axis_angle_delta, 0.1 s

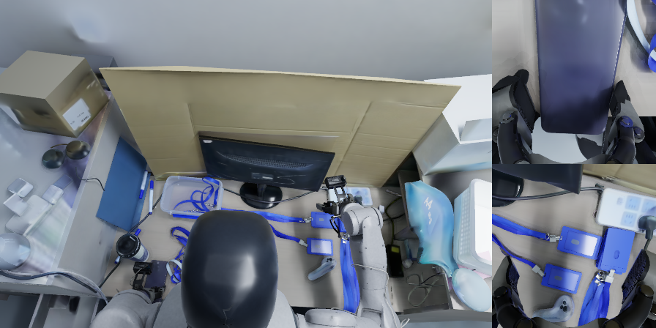R 464 -350 212, 57 15 -81, 26 -96 1, 121. L 129 331 10, 40 0 -92, 2 -100 0, 82. Camera 2 -38 1338, 47 3 -88, 7 -100 1

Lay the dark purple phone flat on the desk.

left position: -1.2 0.0 0.1; gripper: 4.1
